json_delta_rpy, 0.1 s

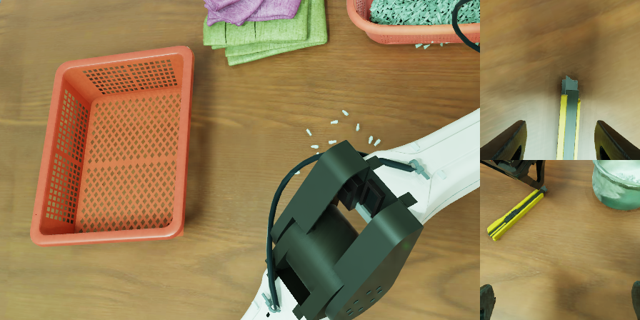R 191 -225 101, 82 15 -55, 18 -98 1, 91. L 373 -138 47, 29 -14 -95, -42 -91 1, 45. Camera -1 -2 852, 38 30 -88, 14 -95 -27

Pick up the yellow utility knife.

{"left": {"position": {"x": 0.4, "y": -0.1, "z": -1.0}, "rotation": {"roll": -0.2, "pitch": -0.2, "yaw": 0.0}}}
